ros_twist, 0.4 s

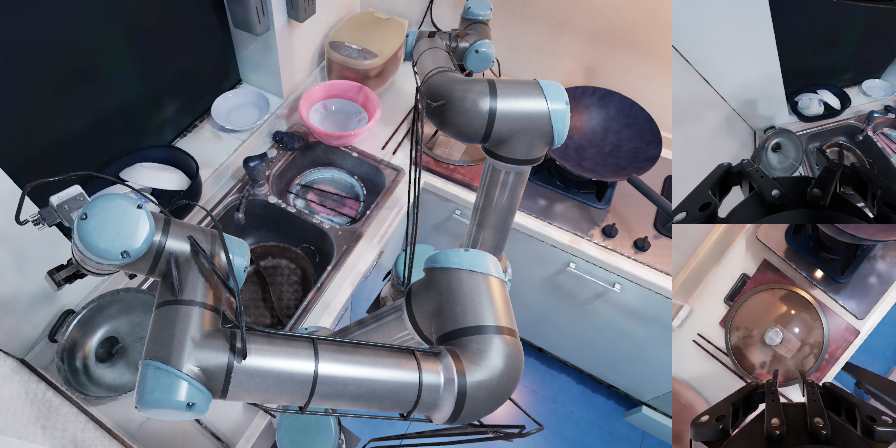R 201 -796 376, 1 -1 -100, -66 75 -1, 35. L 399 228 680, 60 2 -80, -15 -98 -14, 88. Camera -127 299 1315, 32 -46 -83, -82 -57 0

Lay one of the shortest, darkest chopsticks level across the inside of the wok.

right_twist: {linear: {x: 0.071, y: 0.165, z: 0.116}, angular: {x: 0.00, y: -0.04, z: -0.32}}
right_gripper: {position: 0.024}
left_twist: {linear: {x: 0.000, y: -0.116, z: 0.151}, angular: {x: 0.18, y: -0.33, z: -0.29}}
left_gripper: {position: 0.088}
